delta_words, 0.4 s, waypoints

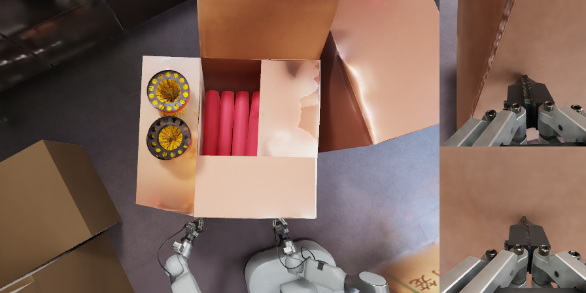R 307 1392 -235, -23 37 90, 88 -31 35, 0. L -80 1291 -226, 41 47 78, 89 -38 -24, 0. Camera 1794, 0 100 8, 100 0 0

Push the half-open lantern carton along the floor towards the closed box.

R left 1 down 3 near 7 tipaway 0 L left 2 down 1 near 2 tipaway 0
